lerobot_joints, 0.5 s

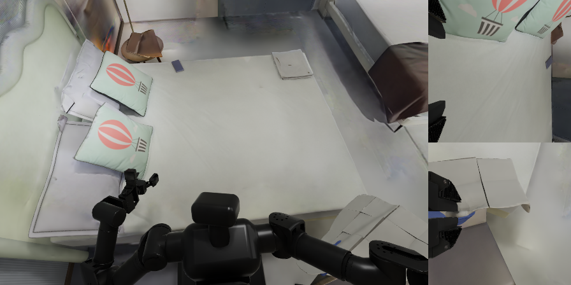R joints -43 -144 87 -46 -76 68 87, -149 -757 517, 39 -18 -90, -87 -39 -30, 8. L joints 28 47 48 -142 85 63 18, 408 358 279, 81 -15 -57, -16 -99 3, 82. Camera -92 15 1394, 51 -3 -86, -8 -100 -2
{"right_j1.pos": -42.9, "right_j2.pos": -144.2, "right_j3.pos": 86.7, "right_j4.pos": -45.6, "right_j5.pos": -75.7, "right_j6.pos": 67.8, "right_j7.pos": 87.4, "right_grip.pos": 10, "left_j1.pos": 28.1, "left_j2.pos": 47.0, "left_j3.pos": 48.4, "left_j4.pos": -142.0, "left_j5.pos": 85.1, "left_j6.pos": 63.4, "left_j7.pos": 18.1, "left_grip.pos": 100}

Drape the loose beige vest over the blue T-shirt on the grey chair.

{"right_j1.pos": -51.2, "right_j2.pos": -136.6, "right_j3.pos": 94.7, "right_j4.pos": -37.4, "right_j5.pos": -72.8, "right_j6.pos": 65.0, "right_j7.pos": 90.4, "right_grip.pos": 0, "left_j1.pos": 28.1, "left_j2.pos": 47.0, "left_j3.pos": 48.4, "left_j4.pos": -142.0, "left_j5.pos": 85.1, "left_j6.pos": 63.4, "left_j7.pos": 18.1, "left_grip.pos": 100}
